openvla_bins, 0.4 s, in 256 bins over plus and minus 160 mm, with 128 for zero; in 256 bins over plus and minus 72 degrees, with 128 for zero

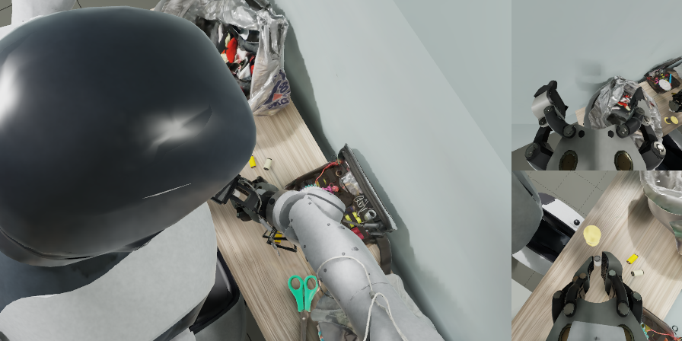R -44 45 1183, -61 -18 77, 46 -87 17, 13. L -90 -416 1012, 95 0 31, 9 96 -26, 121. Camera 1204, 0 -25 -97

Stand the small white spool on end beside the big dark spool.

118 139 126 145 117 173 0 128 128 128 128 128 128 255
